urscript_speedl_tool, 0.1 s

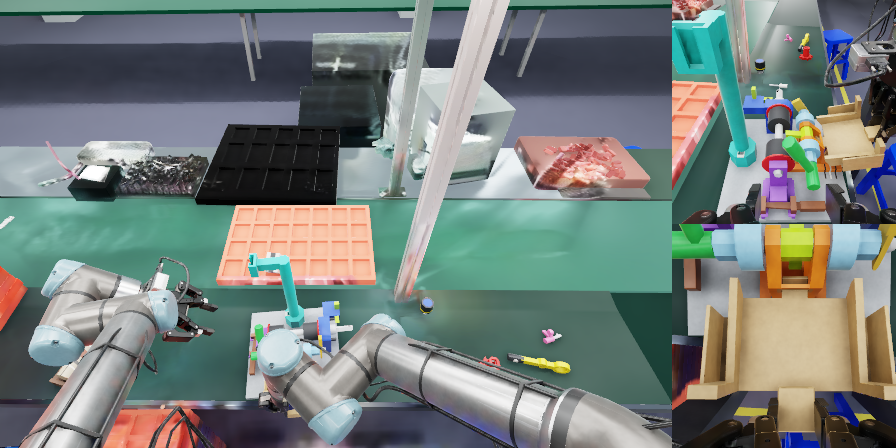R -97 887 246, 0 100 -2, 100 0 9, 31. L -295 771 408, 74 67 7, 9 0 -100, 56. Camera 974, 0 73 68, 100 0 0

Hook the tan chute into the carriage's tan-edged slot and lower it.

speedl(in_tool([-0.008, 0.000, 0.025, -0.01, 0.19, 0.00]), a=5) # right
rq_move(255) # right
speedl(in_tool([0.000, 0.000, 0.000, 0.00, 0.00, 0.00]), a=5) # left
rq_move(93) # left
